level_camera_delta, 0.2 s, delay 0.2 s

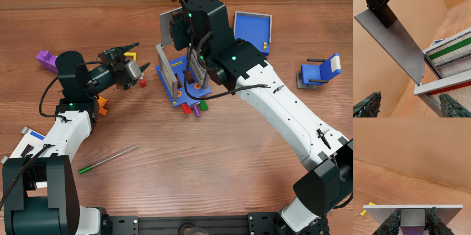R 10 583 456, -35 45 82, 92 1 39, 22. L -90 664 396, 78 13 62, 44 59 -67, 49. Camera 899, 0 95 33, 100 0 0

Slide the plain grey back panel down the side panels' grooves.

R499513502500500500498 L500500500500500500501
